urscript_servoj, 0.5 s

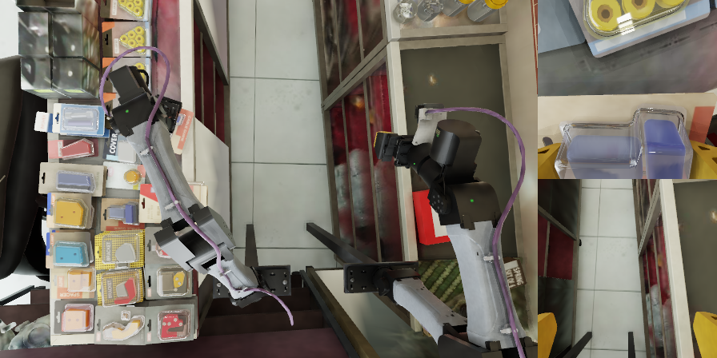R joints 4 82 71 -45 2 3, 369 -158 256, 56 1 -83, 1 -100 0, 85. L joints 26 129 112 -67 0 -44, 415 388 135, 10 4 -99, 94 -33 8, 67. Camera 273 188 974, 1 -6 -100, -1 -100 6
servoj([0.0750, 1.4317, 1.2370, -0.7783, 0.0367, 0.0558]) # right
rq_move(21) # right
servoj([0.4622, 2.2509, 1.9594, -1.1665, 0.0062, -0.7680]) # left
rq_move(72) # left

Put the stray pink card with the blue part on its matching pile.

rq_move(20) # right
servoj([0.4965, 2.1341, 1.8763, -1.1531, -0.0344, -0.5221]) # left
rq_move(135) # left
